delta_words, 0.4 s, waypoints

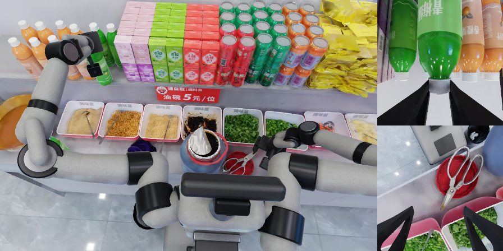R 317 886 344, -15 99 -8, -87 -9 48, 79. L -368 569 667, -27 56 78, -94 0 -33, 28. Camera 1042, 0 87 49, 100 0 0

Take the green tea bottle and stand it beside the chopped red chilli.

R right 32 up 96 away 33 tipaway 19 ccw 16 open 11 L right 61 up 45 near 89 tipaway 3 cw 16 close 28
